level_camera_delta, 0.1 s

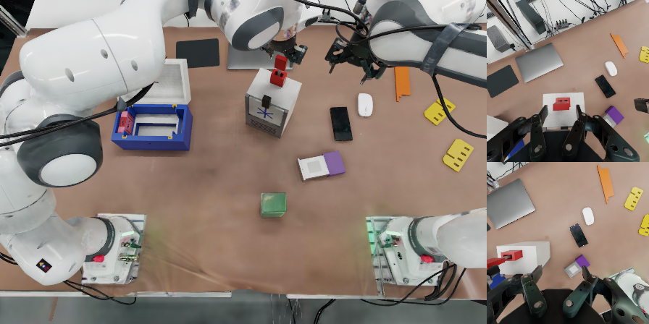R 282 590 449, 0 100 0, 90 0 -44, 85. L 103 605 528, 13 96 26, 90 0 -44, 62. Camera 933, -2 95 31, 100 2 0

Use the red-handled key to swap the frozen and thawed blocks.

R500500500500500500500 L500511505501499500501
